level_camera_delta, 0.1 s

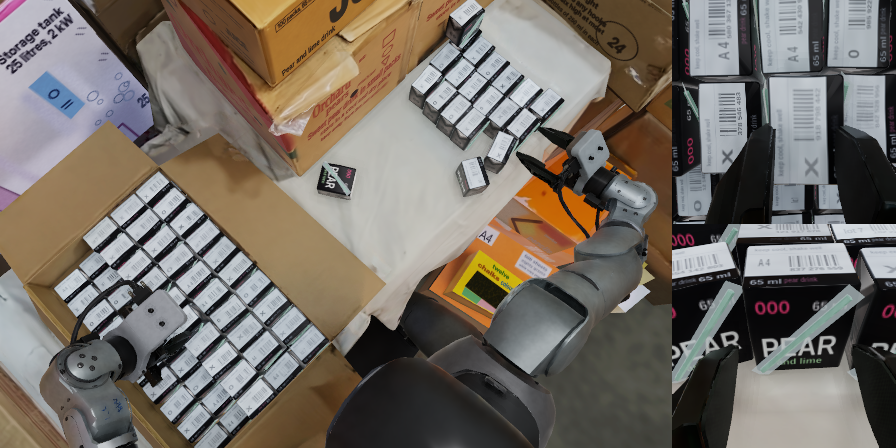R 321 811 288, -68 34 66, 70 1 72, 50. L -213 725 -2, 38 87 30, 66 -3 -75, 24. Camera 854, 0 98 19, 100 0 0

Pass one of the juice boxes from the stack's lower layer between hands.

R500502504499500499499 L501513502500500500494
